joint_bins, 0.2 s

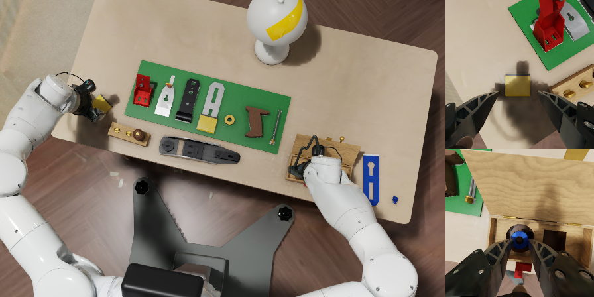R joints 4 -28 -36 -97 124 37 -31, 429 -303 44, 22 2 -98, 10 -100 0, 32. L joints -8 -39 53 -62 -81 26 -33, 497 407 45, 22 -15 -96, -57 -82 0, 69. Camera 163 -93 1413, 20 5 -98, 20 -98 -1

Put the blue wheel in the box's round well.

126 127 128 130 127 126 130 61 128 128 128 128 128 128 128 211
